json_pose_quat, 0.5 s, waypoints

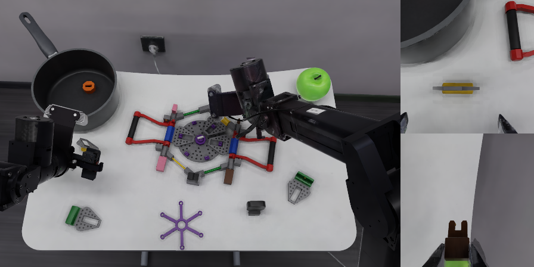R 473 -148 89, 66 -8 -75, 75 14 65, 19. L 333 236 77, 55 -16 -82, -27 -96 0, 71. Camera 19 -13 841, 42 -2 -91, 0 -100 2
{"right": {"position": [0.473, -0.148, 0.089], "rotation": [0.290, 0.624, 0.696, 0.205], "gripper": 0.019}, "left": {"position": [0.333, 0.236, 0.077], "rotation": [0.042, 0.945, -0.129, 0.298], "gripper": 0.071}}

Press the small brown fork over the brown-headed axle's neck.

{"right": {"position": [0.460, -0.137, 0.096], "rotation": [0.298, 0.483, 0.814, 0.125], "gripper": 0.000}, "left": {"gripper": 0.072}}
